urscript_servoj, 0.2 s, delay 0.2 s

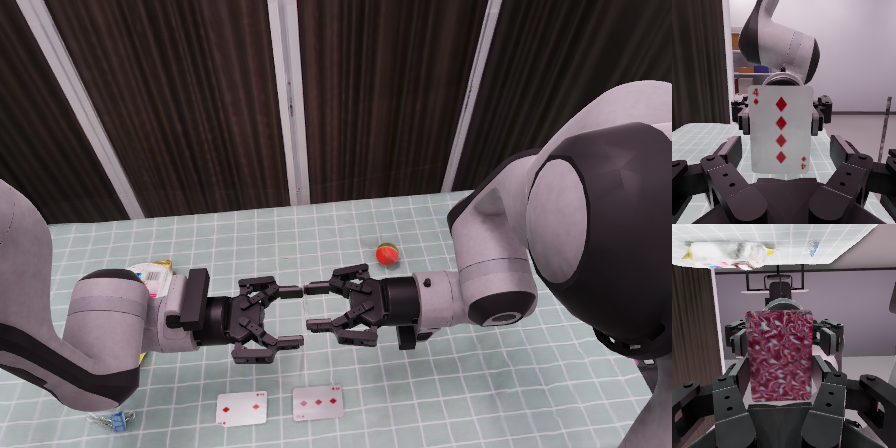R joints -4 15 1 -147 86 90 -28, 378 -16 195, -2 100 -1, -100 -2 -1, 54. L joints 22 19 -19 -149 -86 95 120, 372 13 179, 2 -100 0, -100 -2 2, 78. Camera 9 -36 809, 66 -2 -75, -4 -100 -1
servoj([-0.0748, 0.2611, 0.0209, -2.5741, 1.4967, 1.5648, -0.4851]) # right
rq_move(94) # right
servoj([0.3884, 0.3232, -0.3315, -2.5935, -1.4952, 1.6602, 2.0908]) # left
rq_move(21) # left

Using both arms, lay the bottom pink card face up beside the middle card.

servoj([-0.0800, 0.2497, 0.0242, -2.5660, 1.4804, 1.5304, -0.4656]) # right
rq_move(96) # right
servoj([0.3736, 0.3243, -0.3494, -2.5991, -1.5366, 1.6698, 2.1192]) # left
